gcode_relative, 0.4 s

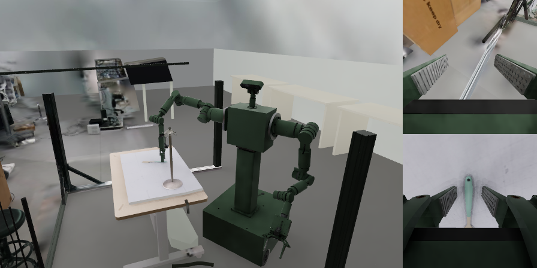R 311 -661 29, 0 0 -100, 81 58 0, 51. L 603 437 -125, 74 3 -67, 2 -100 -3, 85. Base. Camera 1738 804 994, -75 -56 -34, -60 80 0

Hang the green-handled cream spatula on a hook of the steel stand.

T1 G91 G1 X0.1 Y0.2 Z-4.6 A0.0 B0.0 C0.0 S52.5
